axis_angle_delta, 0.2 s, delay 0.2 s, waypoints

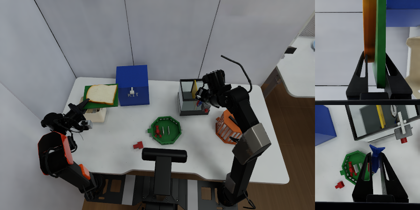R 346 -169 257, 59 16 -79, -16 -94 -31, 13. L 327 355 205, 87 -50 0, 0 -1 -100, 18. Camera -150 5 933, 55 3 -84, 6 -100 0

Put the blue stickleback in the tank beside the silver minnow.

right position: 4.7 -1.4 -1.9; rotation: -0.75 -0.40 0.53 8.8; gripper: 0.0
left position: 0.0 0.0 0.0; rotation: 0.39 0.73 -0.56 0.8; gripper: 0.0
